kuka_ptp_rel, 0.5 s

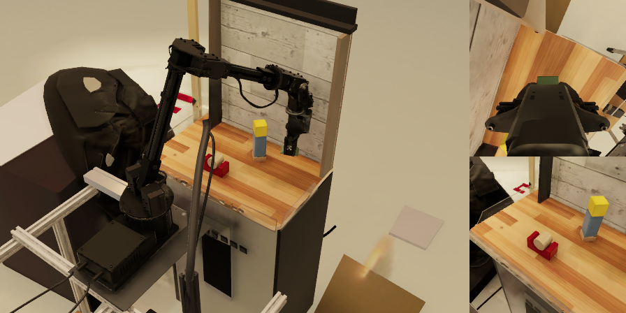R joints -22 22 6 1 65 45, 329 -136 84, -3 1 -100, -93 -37 2, 28. Camera -514 -550 798, 65 44 -62, 56 -83 0

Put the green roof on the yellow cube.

PTP_REL {A1 8.22, A2 -5.63, A3 -1.27, A4 0.18, A5 6.19, A6 -7.92}
GRIP(10.5)
